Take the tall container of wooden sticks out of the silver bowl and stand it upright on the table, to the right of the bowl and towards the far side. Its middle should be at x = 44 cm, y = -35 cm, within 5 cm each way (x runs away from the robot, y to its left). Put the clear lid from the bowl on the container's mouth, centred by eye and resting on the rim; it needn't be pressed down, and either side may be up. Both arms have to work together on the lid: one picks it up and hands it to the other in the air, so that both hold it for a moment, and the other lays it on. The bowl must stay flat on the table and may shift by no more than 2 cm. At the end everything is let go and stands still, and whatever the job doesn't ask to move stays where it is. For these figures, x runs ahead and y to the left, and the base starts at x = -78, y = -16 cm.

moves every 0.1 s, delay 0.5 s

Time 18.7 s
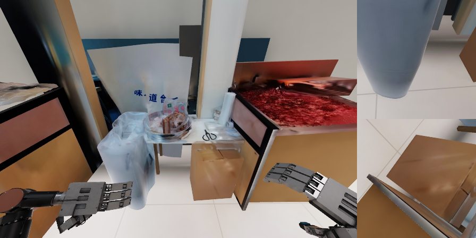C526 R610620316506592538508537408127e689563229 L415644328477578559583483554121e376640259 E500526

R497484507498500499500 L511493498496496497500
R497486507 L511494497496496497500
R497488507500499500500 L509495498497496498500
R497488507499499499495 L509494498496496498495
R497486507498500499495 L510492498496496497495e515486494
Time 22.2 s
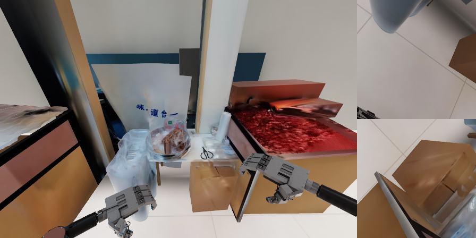C525 R596627339516597516513514402110e683586250 L449664323491599506540498592103e399640231 E500526

R498493504 L500487500e491488501
R498492504499500499500 L500485501e491484499
R498491504e499482508 L500485500
R499492504499499500500 L500487500
R499493503 L500487500e477497502
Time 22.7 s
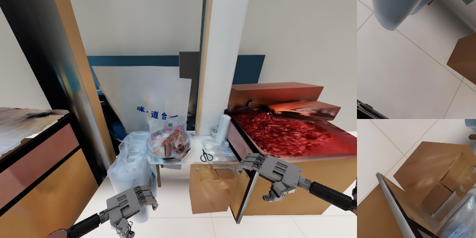C526 R596631341517597514513512402110e683587253 L451667322492600503539500592103e400641230 E500526

R500494504 L499490501e476497503
R499495502499500499500 L500492500
R499495502 L500491500
R500495503 L499492500e440492515
R499496501 L500493500e426491522
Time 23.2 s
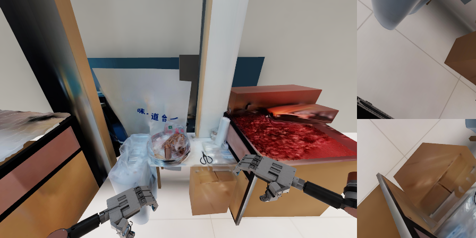C526 R595636341518598513514510402110e681590254 L451668320493600502538501593100e394643228 E500526

R499495503499500500500 L499495497501502503500
R498492505 L500488500
R499491506499500499500 L498487500e437463553
R498491505 L498487501e452461549
R499493504 L498492502
